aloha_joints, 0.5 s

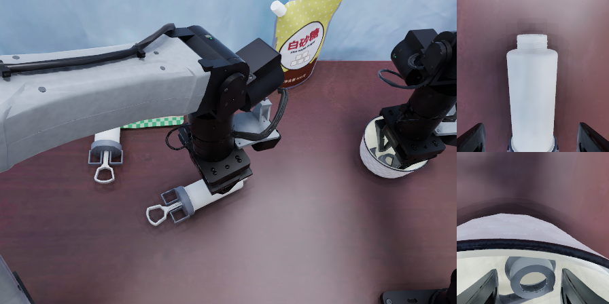R joints 5 99 59 -55 0 85, 266 -288 28, -9 -1 -100, -98 -17 9, 47. L joints -50 106 80 -62 1 13, 221 41 82, 1 -3 -100, -89 -45 0, 64. Camera -27 47 584, 49 -5 -87, -5 -100 3
[-0.878, 1.849, 1.404, -1.089, 0.009, 0.227, 0.65, 0.090, 1.736, 1.035, -0.962, 0.007, 1.484, 0.47]

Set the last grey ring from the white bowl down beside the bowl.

[-0.878, 1.849, 1.404, -1.089, 0.009, 0.227, 0.66, 0.090, 1.739, 1.033, -0.952, 0.007, 1.484, 0.19]
